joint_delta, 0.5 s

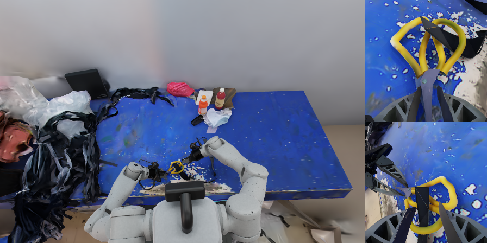R joints -43 -57 15 -60 59 35 49, 422 -12 81, -8 79 -61, 66 -42 -63, 33. L joints 82 -51 -57 -82 -20 26 -47, 371 104 29, 18 -69 -70, -82 -50 29, 23. Camera -104 8 1305, 57 -3 -82, -7 -100 -2

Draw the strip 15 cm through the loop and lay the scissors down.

R487495524499483504500501 L508503498489503498509477
